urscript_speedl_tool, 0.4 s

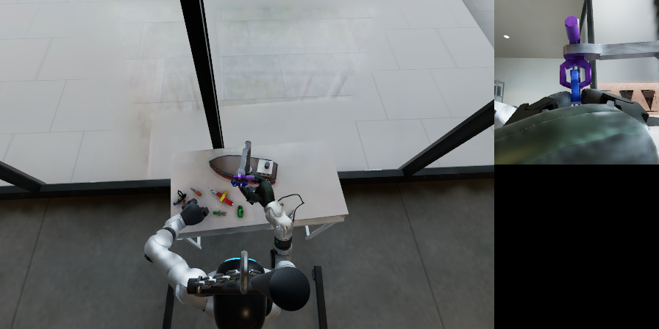R -9 796 292, -84 -54 6, 6 3 100, 10, tips -28 78 129, -22 89 127, -57 44 58. L -215 1083 280, -9 90 42, 98 0 19, 27, tips 23 60 122, 23 90 125, 50 34 46. Camera 1100, 1 91 42, 100 -1 0

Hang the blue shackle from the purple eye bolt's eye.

speedl(in_tool([-0.005, -0.002, 0.001, -0.02, -0.45, 0.02]), a=5) # right
rq_move(255) # right
set_thumb([0.000, 0.000, 0.000]) # right
set_index([0.000, 0.000, 0.000]) # right
set_middle([0.000, 0.000, 0.000]) # right
speedl(in_tool([0.000, 0.000, 0.000, 0.00, 0.00, 0.00]), a=5) # left
rq_move(163) # left
set_thumb([0.000, 0.000, 0.000]) # left
set_index([0.000, 0.000, 0.000]) # left
set_middle([0.000, 0.000, 0.000]) # left
